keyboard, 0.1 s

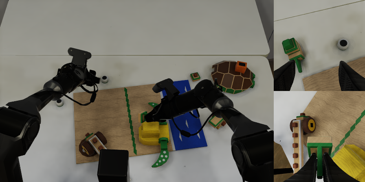R 41 920 549, -72 69 7, 55 51 66, 5. L -192 951 746, 4 74 67, 97 13 -19, 54. Camera 1082, 0 82 58, 100 0 0

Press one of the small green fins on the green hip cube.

R> x5 L> a7 f6 w3 k2 q3 l1
